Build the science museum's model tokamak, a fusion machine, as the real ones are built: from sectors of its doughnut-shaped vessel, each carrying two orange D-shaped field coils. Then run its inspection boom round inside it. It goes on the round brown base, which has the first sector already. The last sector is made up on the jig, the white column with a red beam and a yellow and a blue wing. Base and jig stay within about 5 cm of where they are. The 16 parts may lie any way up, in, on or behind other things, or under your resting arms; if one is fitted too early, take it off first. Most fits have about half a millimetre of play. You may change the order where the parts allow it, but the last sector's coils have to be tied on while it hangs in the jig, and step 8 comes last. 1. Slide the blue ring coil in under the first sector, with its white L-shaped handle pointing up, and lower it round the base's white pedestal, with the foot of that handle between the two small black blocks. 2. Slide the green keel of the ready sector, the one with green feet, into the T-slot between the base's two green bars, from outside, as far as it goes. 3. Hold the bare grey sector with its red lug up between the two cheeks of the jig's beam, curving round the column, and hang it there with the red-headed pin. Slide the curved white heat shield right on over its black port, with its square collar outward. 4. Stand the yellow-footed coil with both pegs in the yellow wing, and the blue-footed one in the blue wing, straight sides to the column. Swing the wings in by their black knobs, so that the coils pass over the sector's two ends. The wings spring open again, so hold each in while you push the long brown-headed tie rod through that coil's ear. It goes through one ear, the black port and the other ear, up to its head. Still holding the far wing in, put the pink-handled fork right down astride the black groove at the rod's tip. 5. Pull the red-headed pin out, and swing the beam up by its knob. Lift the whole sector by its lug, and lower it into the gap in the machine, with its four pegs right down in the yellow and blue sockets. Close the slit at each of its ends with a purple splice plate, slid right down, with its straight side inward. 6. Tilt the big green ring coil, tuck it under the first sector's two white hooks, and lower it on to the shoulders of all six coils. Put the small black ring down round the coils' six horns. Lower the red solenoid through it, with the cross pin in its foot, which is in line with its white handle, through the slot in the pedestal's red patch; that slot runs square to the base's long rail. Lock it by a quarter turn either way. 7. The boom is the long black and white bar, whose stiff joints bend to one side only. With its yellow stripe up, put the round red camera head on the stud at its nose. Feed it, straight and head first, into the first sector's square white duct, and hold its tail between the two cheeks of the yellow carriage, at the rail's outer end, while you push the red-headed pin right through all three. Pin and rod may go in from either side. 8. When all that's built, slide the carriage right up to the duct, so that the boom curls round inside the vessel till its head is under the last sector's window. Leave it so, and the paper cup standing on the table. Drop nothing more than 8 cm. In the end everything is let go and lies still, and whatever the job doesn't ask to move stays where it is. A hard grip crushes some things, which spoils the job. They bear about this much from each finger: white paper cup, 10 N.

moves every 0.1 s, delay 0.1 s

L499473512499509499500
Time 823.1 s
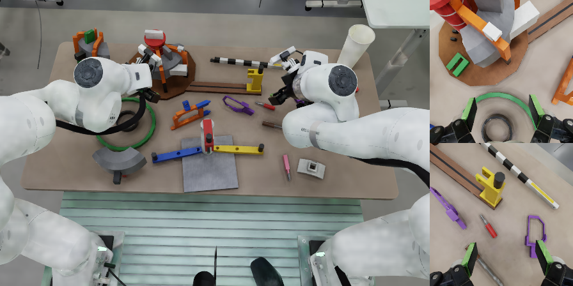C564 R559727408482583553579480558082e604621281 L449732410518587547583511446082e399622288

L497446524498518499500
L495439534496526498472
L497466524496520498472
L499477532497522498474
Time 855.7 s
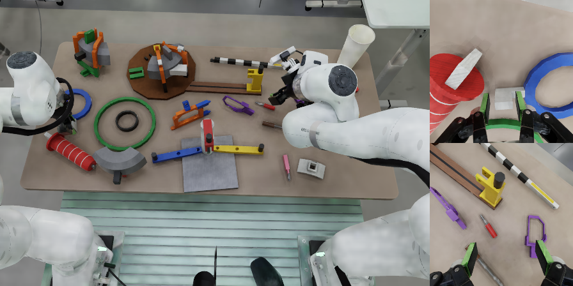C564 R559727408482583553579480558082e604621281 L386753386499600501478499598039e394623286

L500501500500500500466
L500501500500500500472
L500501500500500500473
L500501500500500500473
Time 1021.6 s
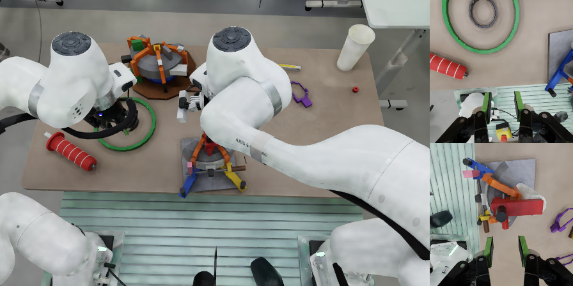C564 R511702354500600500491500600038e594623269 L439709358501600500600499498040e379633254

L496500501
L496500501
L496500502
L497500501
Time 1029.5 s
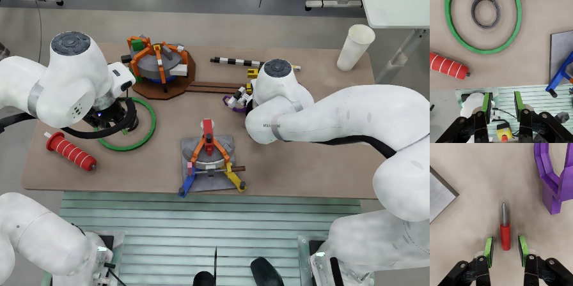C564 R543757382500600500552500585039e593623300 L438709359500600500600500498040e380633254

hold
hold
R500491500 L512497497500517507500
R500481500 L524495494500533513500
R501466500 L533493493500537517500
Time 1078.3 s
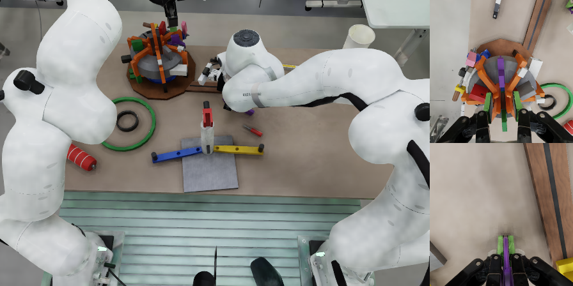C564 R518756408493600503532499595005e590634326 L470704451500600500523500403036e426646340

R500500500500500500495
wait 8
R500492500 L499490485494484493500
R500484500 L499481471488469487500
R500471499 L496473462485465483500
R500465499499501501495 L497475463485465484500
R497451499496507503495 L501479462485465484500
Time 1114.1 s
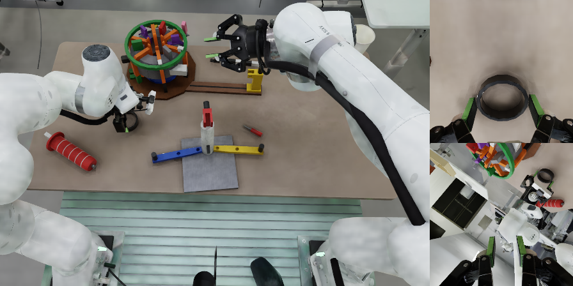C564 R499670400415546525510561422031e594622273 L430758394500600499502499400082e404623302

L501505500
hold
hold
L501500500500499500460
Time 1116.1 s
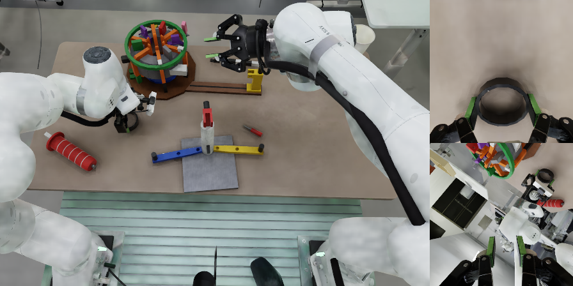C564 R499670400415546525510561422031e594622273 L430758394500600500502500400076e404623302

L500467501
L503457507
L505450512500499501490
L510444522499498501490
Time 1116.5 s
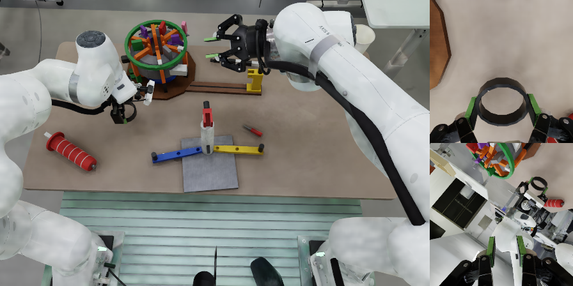C564 R499670400415546525510561422031e594622273 L431743396501600500502500400076e401623295

L513443528499497501490
L518450539499497501490
L522457545499497501490
L526469552498496500490
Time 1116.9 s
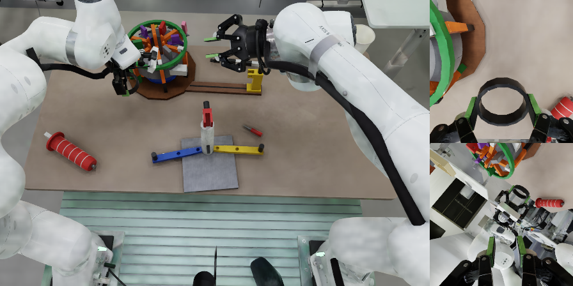C564 R499670400415546525510561422031e594622273 L437721409500600501506501400076e403623298

L527474556498496500490
L528484558499496500490
L529490559499496501490
L525498550499496501490
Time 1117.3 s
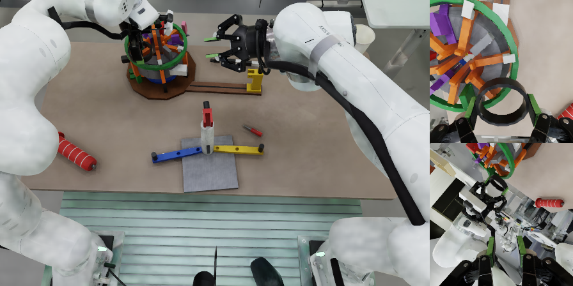C564 R499670400415546525510561422031e594622273 L448712432500600500511500401076e410629318

L520502543499497500490
L512503527
L508503517499499500490
L503502507
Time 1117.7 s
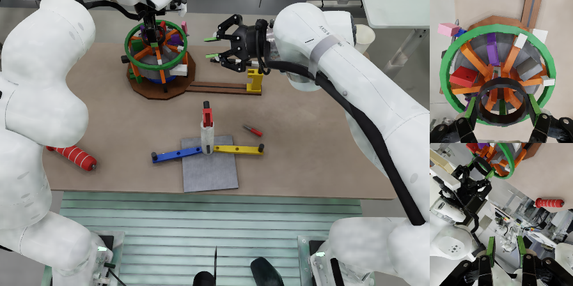C564 R499670400415546525510561422031e594622273 L455713447500600500515500401076e416637333

L501500503
hold
hold
hold
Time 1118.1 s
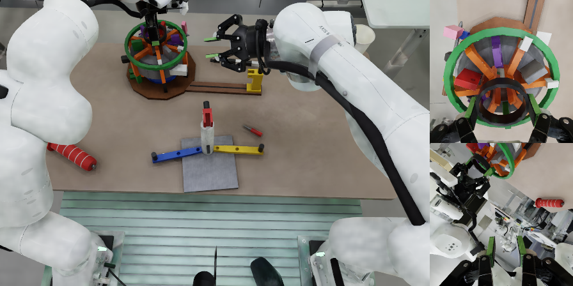C564 R499670400415546525510561422031e594622273 L456713448500600499515499401076e417639335

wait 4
L500503499
L500506499500500499490
L500508500
L500506500
L500505500501500499490
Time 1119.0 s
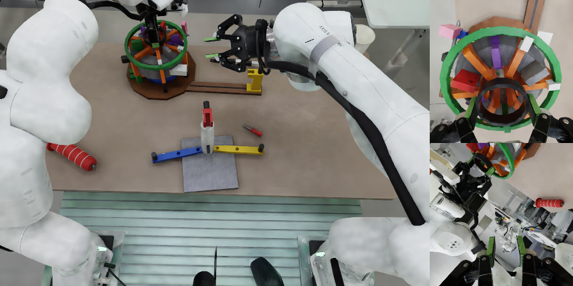C564 R499670400415546525510561422031e594622273 L455716448500600499515499401076e417639335

L500506500
L500505500
L500505500
L501504500
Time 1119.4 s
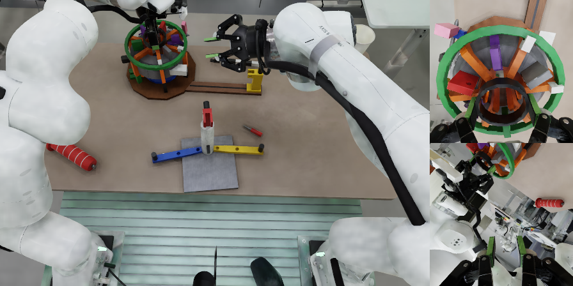C564 R499670400415546525510561422031e594622273 L455718448501600499516499401076e417638335

L501507500
L501507501
L500507500
L500507500
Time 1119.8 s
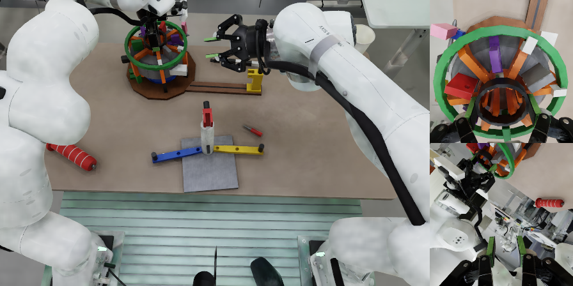C564 R499670400415546525510561422031e594622273 L455720448501600500516499401076e417639335

L500504500
hold
hold
hold
L500501500500500500514
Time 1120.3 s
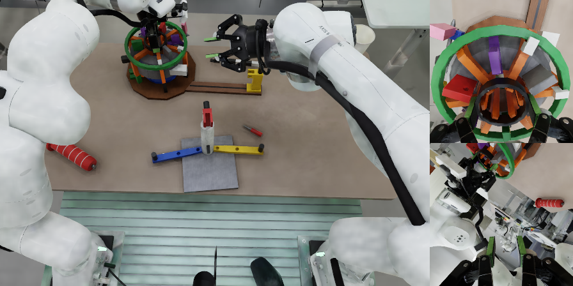C564 R499670400415546525510561422031e594622273 L455721448501600500515499401076e417639335

L500500500500500500506
L500500500500500500506
hold
hold
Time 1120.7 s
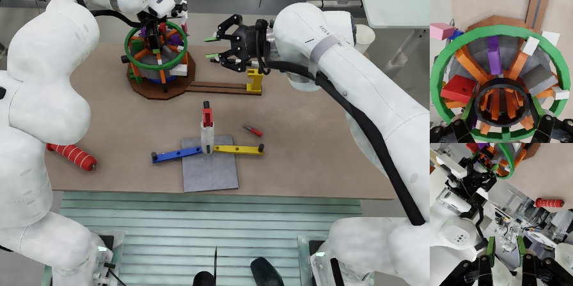C564 R499670400415546525510561422031e594622273 L455721448501600499515499401082e417639335

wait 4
L500489500
L500478500
L493466494497495501500
L486463489495490501500
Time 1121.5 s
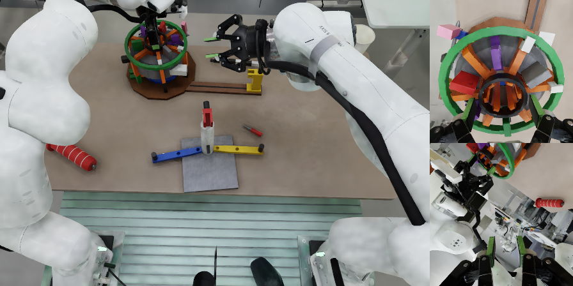C564 R499670400415546525510561422031e594622273 L455715447501600499517499401082e416638335

L467479476487478503495
L452496464481467504495
L442510458479463504485
L445510460481463504489
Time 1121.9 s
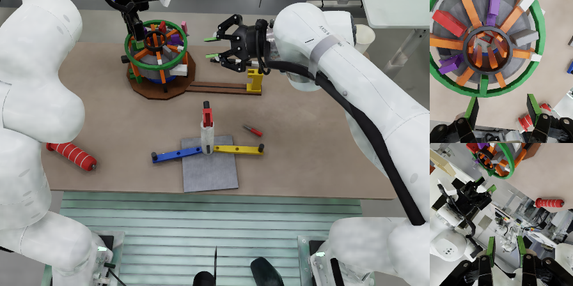C564 R499670400415546525510561422031e594622273 L439708436500598479552482416076e413637334

L446512457480464504479
L447514458480464504488
L446517459480464504480
L447517458480465504490
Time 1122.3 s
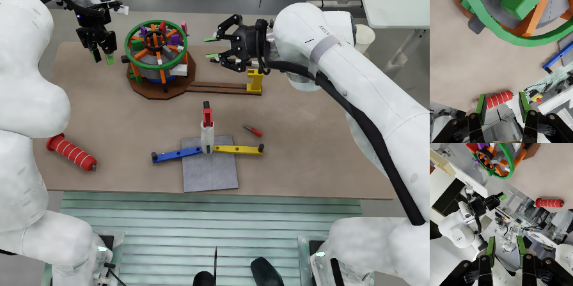C564 R499670400415546525510561422031e594622273 L416714418513588454587468464053e406636333

L447517459481465504486
L448519460481464504495
L449521460481464504495
L449523460481465503500
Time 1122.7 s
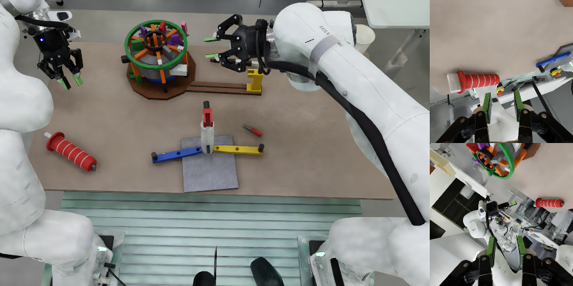C564 R499670400415546525510561422031e594622273 L393721401536574443593472522039e397635332

L450526462481465504500
L450527463481465504500
L458526469484471503500
L466524474486476502500
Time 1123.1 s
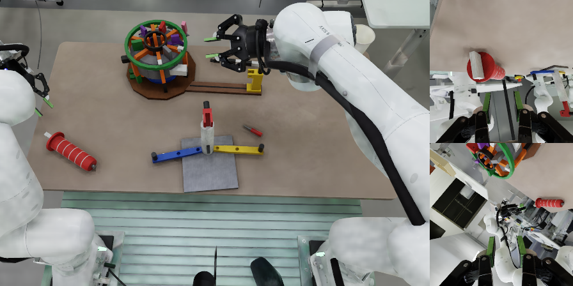C564 R499670400415546525510561422031e594622273 L372731385561561449570490571038e389636333

L480518485490484502500
L487513491494490502500
L495505497498496502500
L499502499
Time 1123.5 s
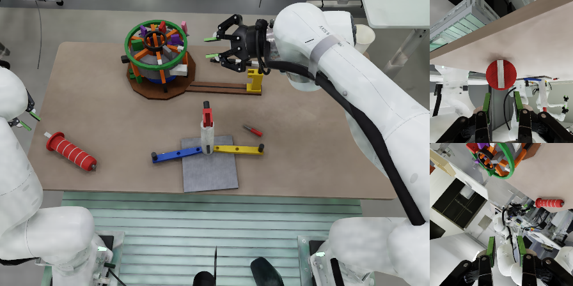C564 R499670400415546525510561422031e594622273 L363738379569557456553501585038e384638335

hold
hold
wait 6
L508508495
L514513491501500499500
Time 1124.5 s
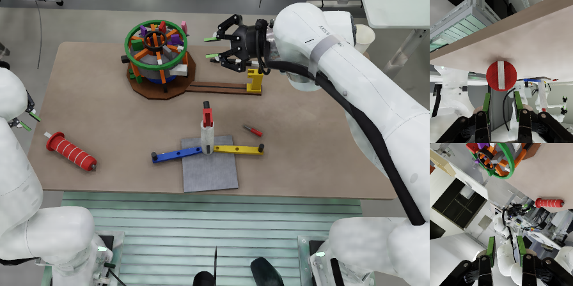C564 R499670400415546525510561422031e594622273 L364738378569557456553502585038e385638334

L517516489
L509508495
L507505497
L507505497
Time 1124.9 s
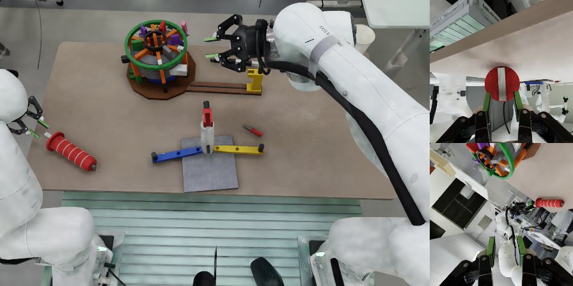C564 R499670400415546525510561422031e594622273 L369743375570557456553501585038e386637332

L509507495
L507506496
L506504497
L504502499
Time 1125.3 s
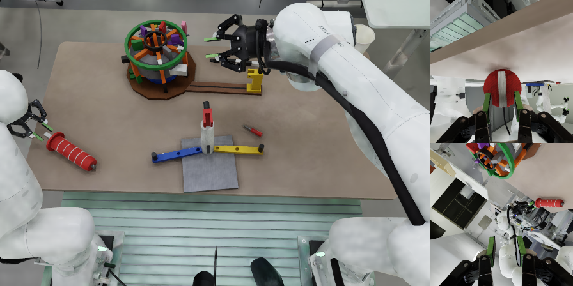C564 R499670400415546525510561422031e594622273 L371745373570557456553500585038e387636331

L504502499
L504503499
L506505497
L504503499
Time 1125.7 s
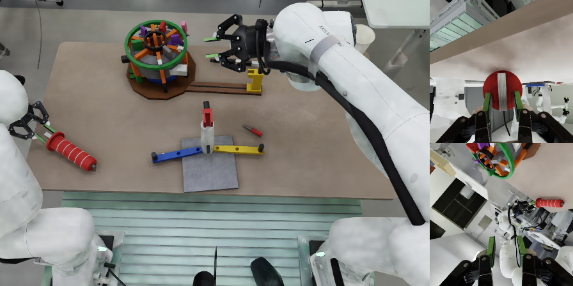C564 R499670400415546525510561422031e594622273 L373746372570557456553501585038e387635331

hold
hold
L500500501500499499462
L500500500500499499462
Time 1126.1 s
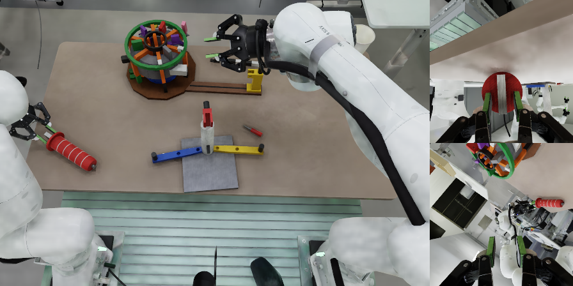C564 R499670400415546525510561422031e594622273 L374747372570557457553500585036e387635330

L500500500500500500465
L500500500501500500475
L500500500500500500485
L499500500500500500486
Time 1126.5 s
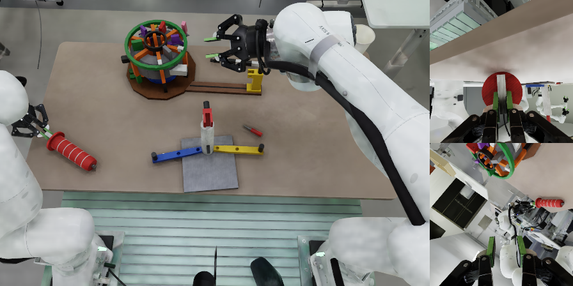C564 R499670400415546525510561422031e594622273 L374747372570557457552500585013e387635330

L500500500500500500486
L500500500500500500487
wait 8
L500492500
L500483500
L502469502501501500490
L504462503502502501490
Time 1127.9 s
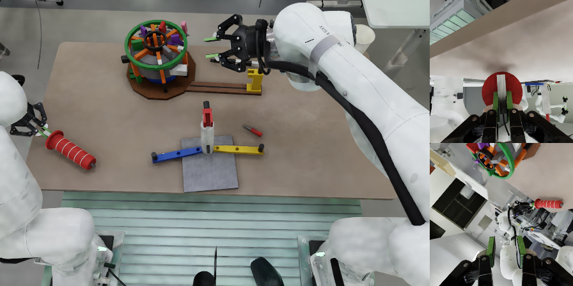C564 R499670400415546525510561422031e594622273 L374743372570557457552500585013e388634328

L518457514508506505490
L530454524514509508490
L541451532518511510490
L541453532518511510490
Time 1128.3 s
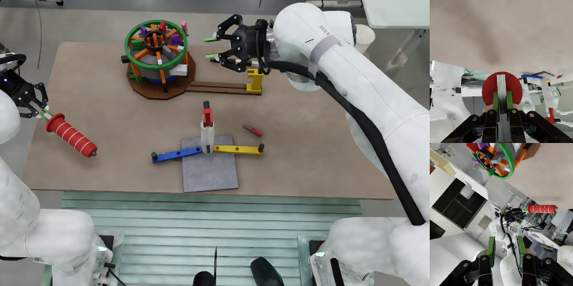C564 R499670400415546525510561422031e594622273 L382725380561569460561491579013e391627314

L539457534518511510490
L541456535518511511490
L541456535519511511490
L541457536519512511490
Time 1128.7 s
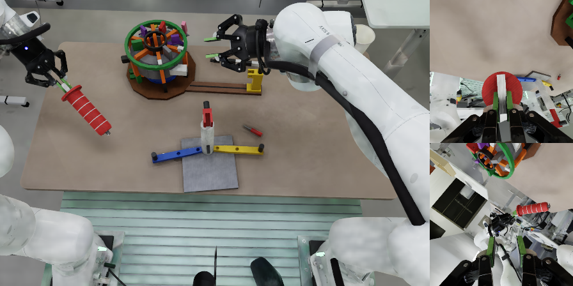C564 R499670400415546525510561422031e594622273 L399706395544586473575482563013e395623300

L542459537519512511490
L543460539519512511490
L543460539520512511490
L543460539520512511490
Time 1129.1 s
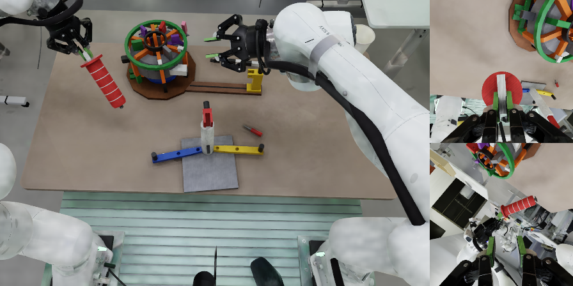C564 R499670400415546525510561422031e594622273 L417689411526596493588479542013e397623296

L544463540521512511490
L545465542521513511490
L547469544522513512490
L548471545522513512490
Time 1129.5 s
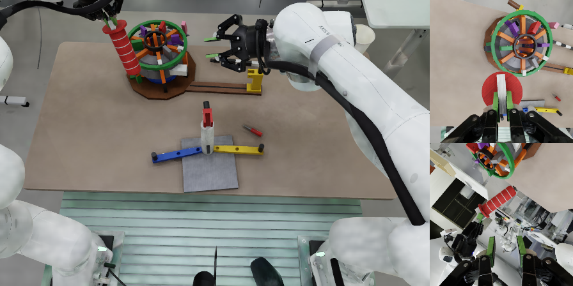C564 R499670400415546525510561422031e594622273 L436674428511597520597485518013e401623298

L543482541521512511490
L536491535518511510490
L523500524513507507490
L516503515509504504490
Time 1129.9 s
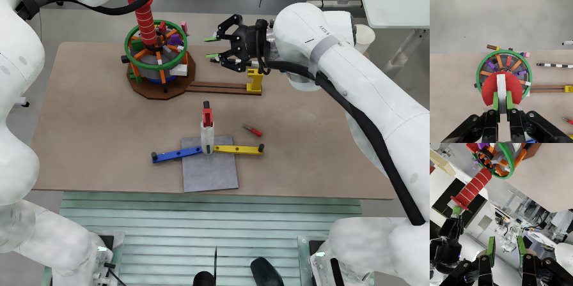C564 R499670400415546525510561422031e594622273 L453668444503589545600498499013e406624303

L505502506504502502490
L501499502
L499497500
L500497500
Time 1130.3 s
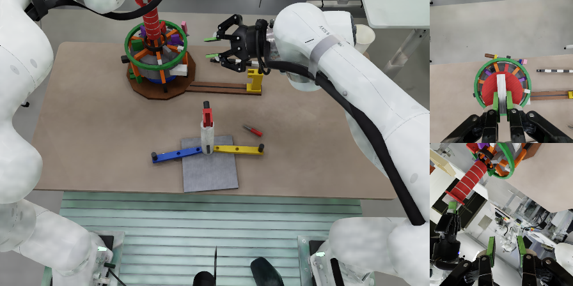C564 R499670400415546525510561422031e594622273 L456670446502587549600500496013e407624304

L500498500
L500498500
hold
hold
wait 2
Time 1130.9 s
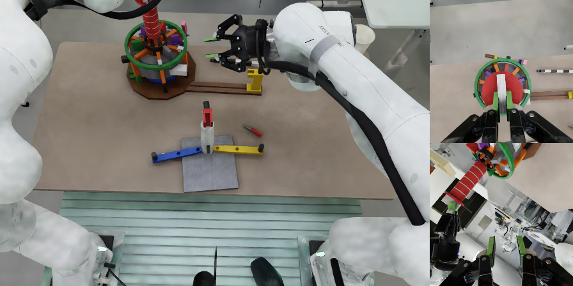C564 R499670400415546525510561422031e594622273 L456669446502587549600500496013e407624304

L500503500
L500506500
L500508500
L500507501
L500505500
L500506500501500499490
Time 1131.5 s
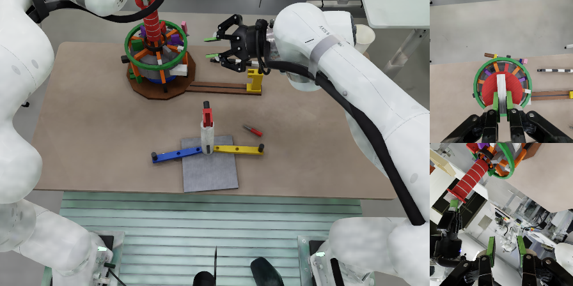C564 R499670400415546525510561422031e594622273 L456672446502587549600501496013e407624304

L500507500
L499508500
L499505500
L500504500
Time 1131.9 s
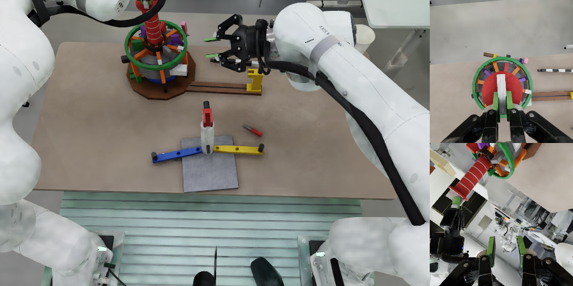C564 R499670400415546525510561422031e594622273 L456675446502587550600500495013e406624303

L500506500
L500508501
L500508501
L500507501
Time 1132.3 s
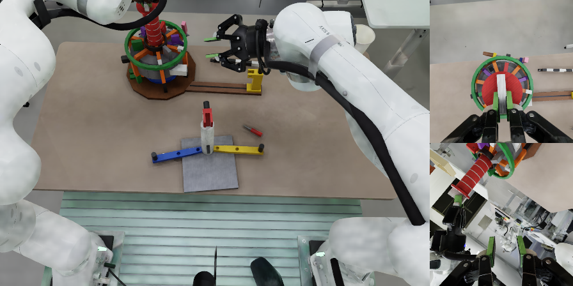C564 R499670400415546525510561422031e594622273 L456677446502587550600500495013e406624303

L500507501
L500504501
L500502501
hold
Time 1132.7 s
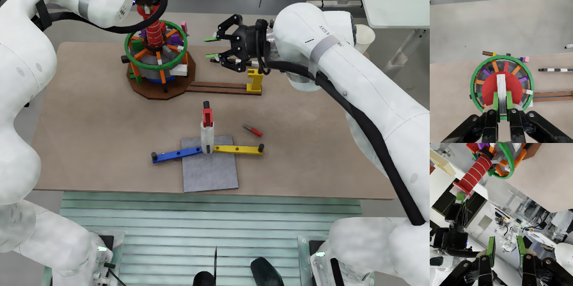C564 R499670400415546525510561422031e594622273 L456679446502587550600500495013e406624304

hold
L500514501
L500527501
L500536501
L500533501
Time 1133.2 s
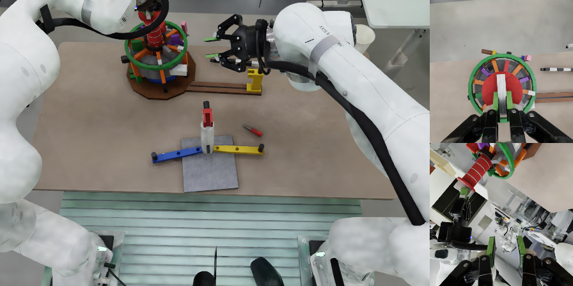C564 R499670400415546525510561422031e594622273 L456686446502587550600500496013e407624304

L500517500
L500516500
L499516500
L500522500
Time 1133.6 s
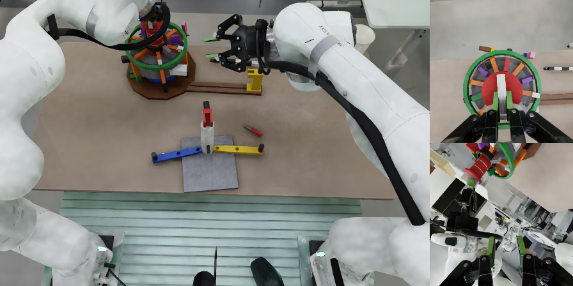C564 R499670400415546525510561422031e594622273 L456695446502587550600500496013e407624305

L500513501
L500507500
L499507500
L500510500
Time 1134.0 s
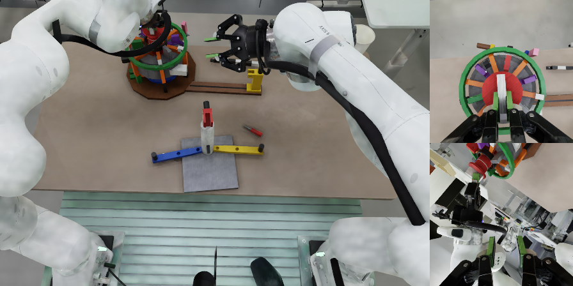C564 R499670400415546525510561422031e594622273 L456701446502587550600500496013e407625307

L500510501
L500507500
L500507500
L500507500
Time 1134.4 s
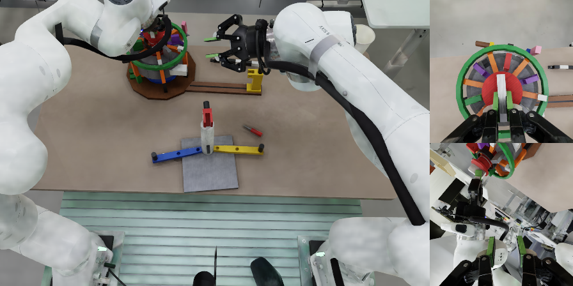C564 R499670400415546525510561422031e594622273 L456704446502587550600500496013e408625308

L500507501
L500503500
hold
hold
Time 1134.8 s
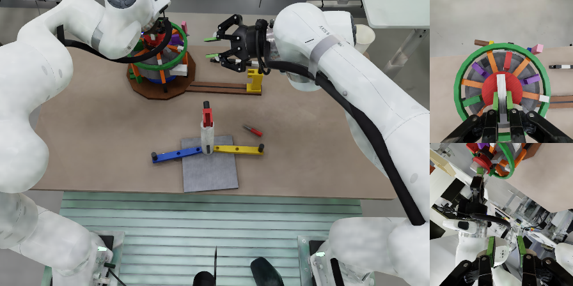C564 R499670400415546525510561422031e594622273 L456706446502587550600500496013e408625308

hold
L499502500
L499505500
L500508500
L500508500
L500508501
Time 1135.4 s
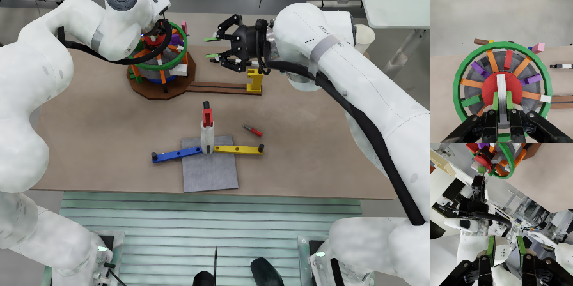C564 R499670400415546525510561422031e594622273 L456708446502587550600500496013e408625309

L500507501
L500507501
L500507500
L500504500
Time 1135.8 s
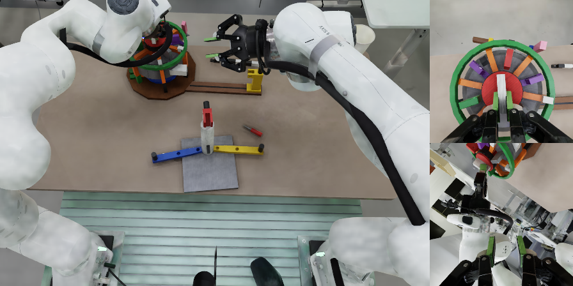C564 R499670400415546525510561422031e594622273 L456711446502587550600500496013e408625310

L500503500
L500503500
L500503500
L500503500
L500503500
L500503500
L500503499
L500504499
L500505499
L500505499
L500505499
L500505499
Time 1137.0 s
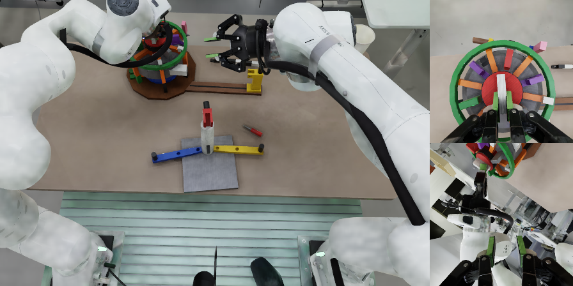C564 R499670400415546525510561422031e594622273 L456711446503586551600500496013e408625310

L500505499
L500505499
L500505499
L500505499
L500505499
L500501499
L500497499
L500496499
L500492499
L500488500
L500488499
L500488499
